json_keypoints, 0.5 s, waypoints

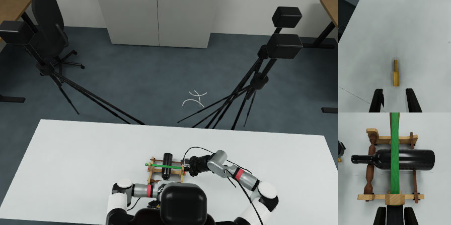R 352 -79 191, 2 69 -72, 100 -3 0, 23. L 136 82 50, -27 45 -85, 86 51 0, 24. Camera 72 29 1395, 50 2 -87, 7 -100 1
{"right": {"points": [349.4, -162.5, 277.9, 330.6, -78.5, 191.5, 373.7, -79.9, 191.5]}, "left": {"points": [167.8, 28.6, 152.7, 154.9, 93.5, 50.2, 117.0, 71.1, 50.3]}}

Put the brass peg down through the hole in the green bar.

{"right": {"points": [349.3, -162.5, 277.9, 342.1, -78.9, 191.5, 362.1, -79.5, 191.5]}, "left": {"points": [166.5, 32.7, 114.9, 152.5, 98.6, 13.2, 114.5, 75.9, 13.3]}}
